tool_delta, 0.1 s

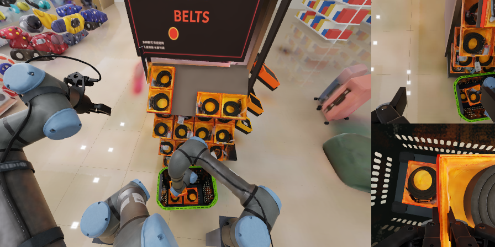R 16 1412 421, 14 97 -22, -97 10 -22, 10. L -374 471 449, 3 88 48, 100 2 -9, 88. Camera 1777, 1 77 64, 100 -1 0

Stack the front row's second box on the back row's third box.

R470529574495502505490
